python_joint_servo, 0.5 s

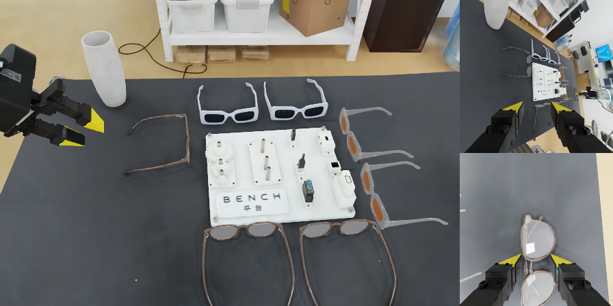R joints 41 -19 -64 120 -19 45 2, 536 -554 24, -3 24 -97, -14 -96 -23, 44. L joints 3 -2 4 127 7 53 1, 518 249 262, 25 -61 -76, 0 -78 63, 44. Camera 110 35 685, 65 -1 -76, -1 -100 0
right.servo_j([0.716, -0.330, -1.115, 2.089, -0.328, 0.785, 0.043])
right.gripper.move(0.044)
left.servo_j([0.058, -0.036, 0.061, 2.218, 0.130, 0.919, 0.019])
left.gripper.move(0.044)

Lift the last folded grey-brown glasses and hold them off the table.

right.servo_j([0.710, -0.335, -1.111, 2.095, -0.326, 0.794, 0.043])
right.gripper.move(0.000)
